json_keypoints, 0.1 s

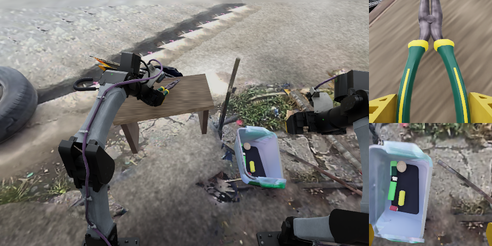R 280 -356 313, 46 0 -89, -1 -100 -1, 93. L 496 152 274, 53 -41 -74, -66 -75 -5, 56. Camera -99 51 817, 63 -2 -77, -4 -100 0
{"right": {"points": [224.6, -356.9, 419.2, 280.9, -299.9, 313.5, 279.4, -412.8, 312.2]}, "left": {"points": [432.9, 201.3, 363.0, 471.4, 123.2, 272.1, 521.5, 180.2, 276.2]}}

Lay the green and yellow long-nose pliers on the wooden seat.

{"right": {"points": [224.6, -356.8, 419.3, 280.9, -299.8, 313.6, 279.3, -412.8, 312.2]}, "left": {"points": [437.7, 199.9, 340.9, 483.2, 135.8, 248.4, 507.4, 162.0, 249.1]}}
